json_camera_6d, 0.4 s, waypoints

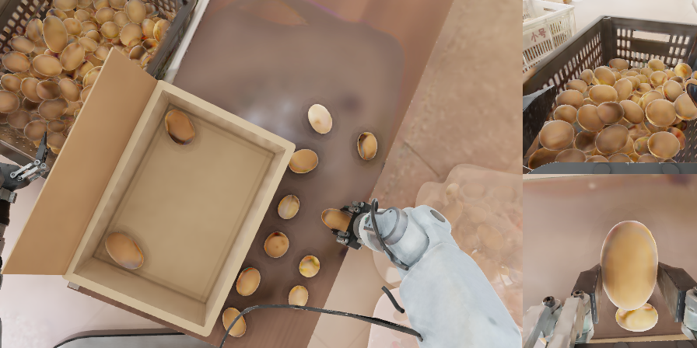R 167 102 963, -25 1 97, -41 90 -12, 43. L -468 -91 849, 13 -94 31, 98 17 11, 101. Camera 1000, 12 -2 -99
{"right": {"position": [0.167, 0.102, 0.963], "rotation": [0.875, 0.428, 0.225, -0.413, 0.904, -0.116], "gripper": 0.043}, "left": {"position": [-0.468, -0.091, 0.849], "rotation": [0.157, -0.288, -0.945, 0.979, 0.168, 0.112], "gripper": 0.101}}

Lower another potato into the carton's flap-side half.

{"right": {"position": [0.168, 0.105, 0.963], "rotation": [0.874, 0.432, 0.222, -0.415, 0.902, -0.123], "gripper": 0.031}, "left": {"position": [-0.468, -0.091, 0.849], "rotation": [0.157, -0.288, -0.945, 0.979, 0.168, 0.112], "gripper": 0.101}}
